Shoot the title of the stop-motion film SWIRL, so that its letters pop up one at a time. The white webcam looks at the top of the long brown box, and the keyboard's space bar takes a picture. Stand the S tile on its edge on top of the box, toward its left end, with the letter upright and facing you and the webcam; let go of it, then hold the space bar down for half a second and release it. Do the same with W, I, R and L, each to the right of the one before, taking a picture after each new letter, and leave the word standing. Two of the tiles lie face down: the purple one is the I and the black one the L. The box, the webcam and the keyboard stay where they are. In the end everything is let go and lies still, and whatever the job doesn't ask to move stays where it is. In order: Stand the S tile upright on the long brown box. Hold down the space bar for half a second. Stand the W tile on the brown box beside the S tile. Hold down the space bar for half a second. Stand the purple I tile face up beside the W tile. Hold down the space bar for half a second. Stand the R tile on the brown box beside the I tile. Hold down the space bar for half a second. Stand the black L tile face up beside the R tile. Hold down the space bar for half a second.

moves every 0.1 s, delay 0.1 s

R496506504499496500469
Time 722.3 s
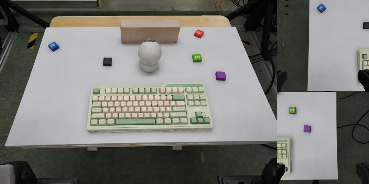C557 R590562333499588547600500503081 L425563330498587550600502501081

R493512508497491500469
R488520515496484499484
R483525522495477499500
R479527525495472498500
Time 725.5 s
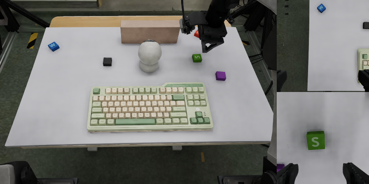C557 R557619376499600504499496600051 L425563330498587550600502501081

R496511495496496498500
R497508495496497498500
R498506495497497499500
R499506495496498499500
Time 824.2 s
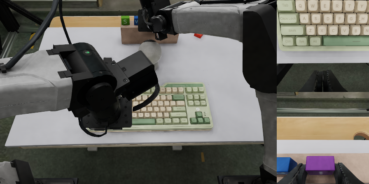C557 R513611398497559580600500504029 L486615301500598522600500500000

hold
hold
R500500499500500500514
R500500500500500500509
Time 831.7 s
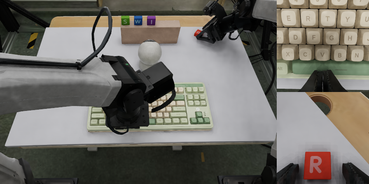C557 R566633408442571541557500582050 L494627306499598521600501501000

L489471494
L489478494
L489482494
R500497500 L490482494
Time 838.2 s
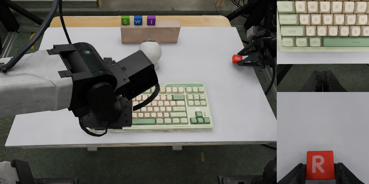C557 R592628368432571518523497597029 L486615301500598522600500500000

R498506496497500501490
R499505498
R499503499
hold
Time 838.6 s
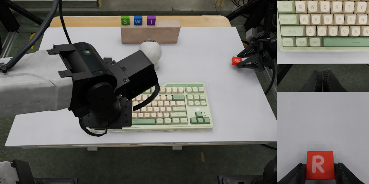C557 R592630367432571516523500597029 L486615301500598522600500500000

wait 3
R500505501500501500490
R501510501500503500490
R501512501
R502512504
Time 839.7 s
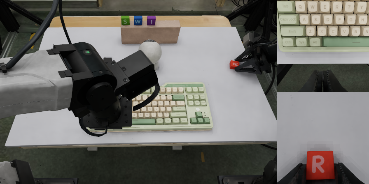C557 R591634366431571516524501597029 L486615301500598522600500500000

R502500504502501499522
R502500504501501499522
R502500504501501500516
R501500503
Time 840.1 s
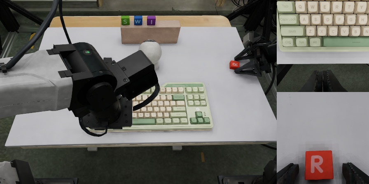C557 R592634367432571517525501597050 L486615301500598522600500500000

R501499502
R501499502
R501492502501500499518
R501484502501500498518
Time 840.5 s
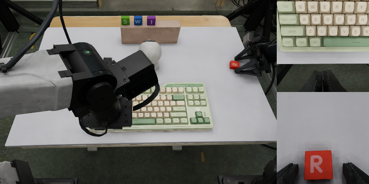C557 R592634367432571517525501597059 L486615301500598522600500500000

R503485502499500493509
R504487501498500489500
R505488501496501482500
R506488501495500476500
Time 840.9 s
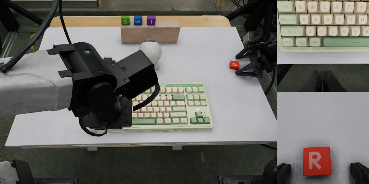C557 R593634366436576515527503596068 L486615301500598522600500500000

R505488501495500472500
R506488501495500471500
R508488501495501470500
R510488500495501469500
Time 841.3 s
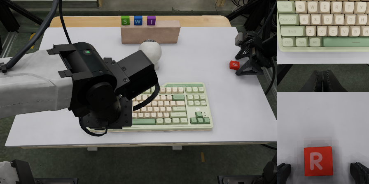C557 R592634366457590507526504596068 L486615301500598522600500500000

R510486500495501469500
R510485499495501469500
R510484498495501470500
R510483498495501470500
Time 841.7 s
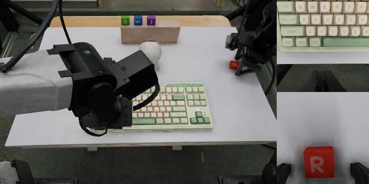C557 R592635366483599500526504597068 L486615301500598522600500500000

R510482497495501471500
R508480498495501471500
R507481497494500472500
R506483496493500472500
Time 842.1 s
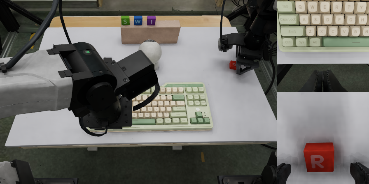C557 R592632367509599496527502596068 L486615301500598522600500500000

R506488495492500472500
R506491494492500471500
R505494496493500472500
R505495499494499472500
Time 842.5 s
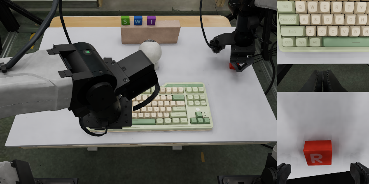C557 R590631367533594489526502596068 L486615301500598522600500500000

R504497501496499479482
R503498500497499485482
R502497499498498490490
R501496501499498493500
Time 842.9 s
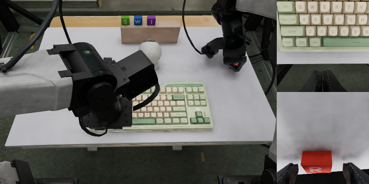C557 R590634367546588486527501596051 L486615301500598522600500500000

R498497502499497494500
R496500503498497495500
R496499502498497495500
R498496501498497496500
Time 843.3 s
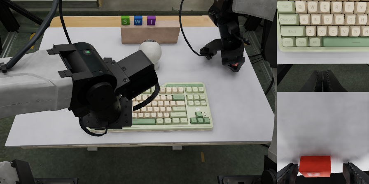C557 R589635368549586486526501597051 L486615301500598522600500500000

R499494499499498496500
R499494499499498497500
R500495499499498497500
R499495499499498497500
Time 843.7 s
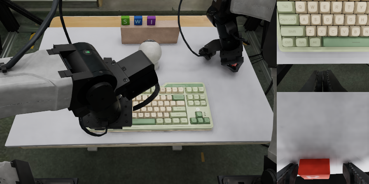C557 R589635368549586486525501597051 L486615301500598522600500500000

R500495499499498497500
R500496500
R501497500
R501498500
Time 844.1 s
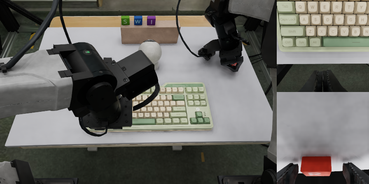C557 R589634368552585487524501597051 L486615301500598522600500500000

hold
hold
hold
R500500500500500501471
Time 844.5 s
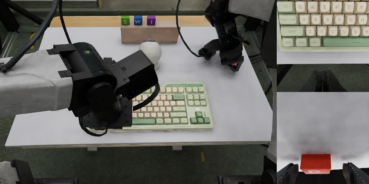C557 R589634368552584487524501597051 L486615301500598522600500500000

R500500500500500501471
R500500500500500501485
R500500500500500501492
R500500500500500501492
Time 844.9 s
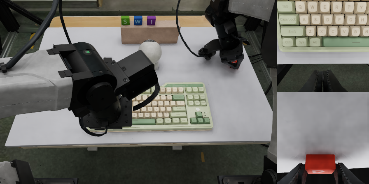C557 R589634368552584487524501597030 L486615301500598522600500500000

R500500500500500501492
R500489500
R500478500
R497477499501504505490
R494479497501508510490
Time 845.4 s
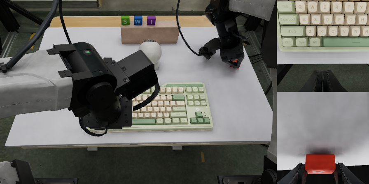C557 R588631368551585486524501597030 L486615301500598522600500500000

R489482495503513515490
R488482496504518519490
R486482498507520520490
R484480501509521521490
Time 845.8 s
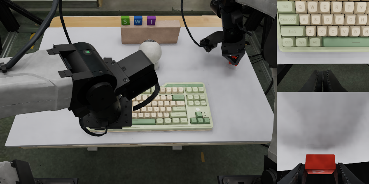C557 R586628369536592483536503593029 L486615301500598522600500500000

R480480503510521520490
R477476508512521520490
R475472512515522520490
R474471514516522520490
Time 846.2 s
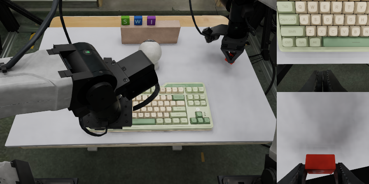C557 R582626369517597483552506585029 L486615301500598522600500500000

R474472517518522519490
R473474520519522519490
R471477521519522518490
R470478523520522518490
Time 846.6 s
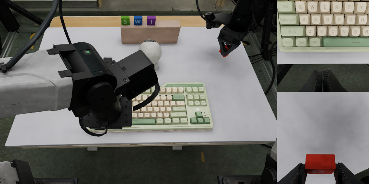C557 R575620372499600495567504574029 L486615301500598522600500500000

R469476526522522517490
R467473529523522517490
R464470532525522516490
R460469534526521516490
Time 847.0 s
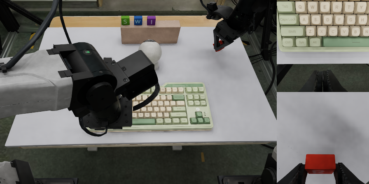C557 R569616376488599511581504558029 L486615301500598522600500500000

R458467535527521516490
R457465538528521515490
R456464538528521515490
R455462538528521514490
